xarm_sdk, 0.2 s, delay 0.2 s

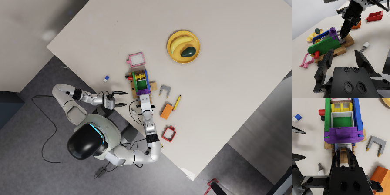R 292 -23 48, 41 59 -70, 81 -58 -1, 17. L 210 49 64, 72 -65 -26, -69 -60 -40, 61. Camera 266 -65 1327, 3 3 -100, 71 -70 0
right.set_servo_cartesian([291.8, -22.9, 47.8, -179.4, -45.9, 54.0])
right.set_gripper_position(178)
left.set_servo_cartesian([210.1, 48.8, 64.5, -123.5, -61.4, -102.0])
left.set_gripper_position(628)

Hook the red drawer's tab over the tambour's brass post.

right.set_servo_cartesian([292.1, -23.2, 47.8, -179.6, -46.3, 54.1])
right.set_gripper_position(319)
left.set_servo_cartesian([210.2, 48.9, 64.6, -123.5, -61.5, -101.9])
left.set_gripper_position(619)
